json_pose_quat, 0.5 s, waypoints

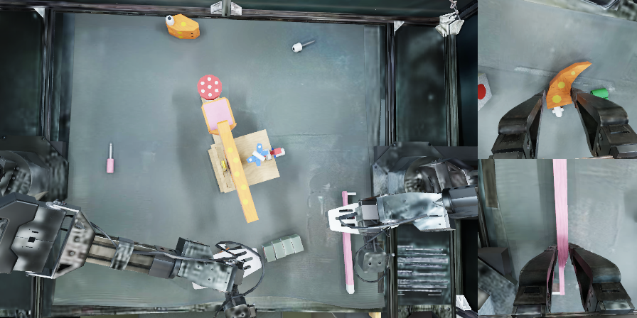R -97 -303 31, -25 -2 -97, -5 100 -1, 13. L -190 -8 19, -15 -1 -99, -29 96 3, 33. Camera 10 10 846, 5 -6 -100, 1 -100 6
{"right": {"position": [-0.097, -0.303, 0.031], "rotation": [0.127, 0.023, -0.992, 0.007], "gripper": 0.013}, "left": {"position": [-0.190, -0.008, 0.019], "rotation": [0.075, 0.149, -0.986, -0.005], "gripper": 0.033}}

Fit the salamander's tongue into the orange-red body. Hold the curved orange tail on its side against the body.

{"right": {"position": [-0.098, -0.299, 0.065], "rotation": [0.127, 0.022, -0.992, 0.003], "gripper": 0.000}, "left": {"position": [-0.191, -0.013, 0.066], "rotation": [0.081, 0.154, -0.985, 0.011], "gripper": 0.000}}
